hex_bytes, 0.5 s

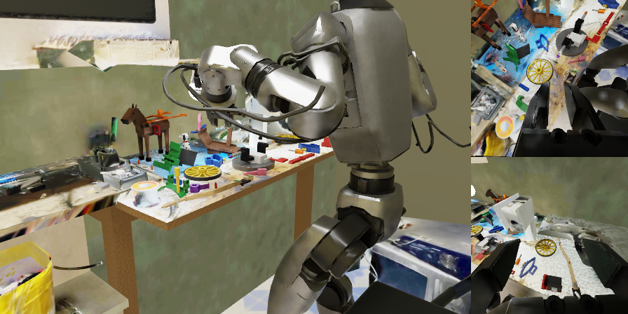R 293 99 1115, -91 25 33, 35 3 94, 82. L -28 158 754, 3 70 71, 98 11 -15, 18. Camera 302, 0 29 96, 100 0 0

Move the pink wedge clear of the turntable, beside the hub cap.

80080080080080080000082889E921668731A5CC68
